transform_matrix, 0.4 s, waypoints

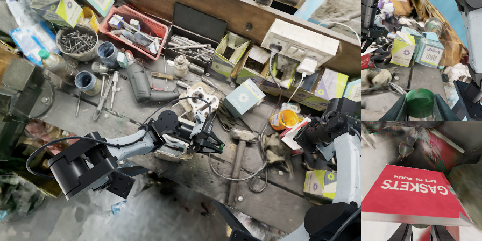R 439 -288 64, 0 3 -100, -95 31 1, 19. L 268 -16 190, 3 -100 -1, -93 -3 36, 23. Camera 184 74 844, 17 8 -98, 42 -91 0
right matrix: -0.308 -0.951 0.002 0.439 -0.951 0.308 0.034 -0.288 -0.033 0.008 -0.999 0.064; gripper: 0.019
left matrix: 0.362 -0.932 0.029 0.268 0.005 -0.029 -1.000 -0.016 0.932 0.362 -0.006 0.190; gripper: 0.023

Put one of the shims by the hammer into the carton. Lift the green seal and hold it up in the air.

right matrix: -0.308 -0.951 -0.001 0.439 -0.951 0.308 0.042 -0.287 -0.039 0.014 -0.999 0.064; gripper: 0.034
left gripper: 0.012
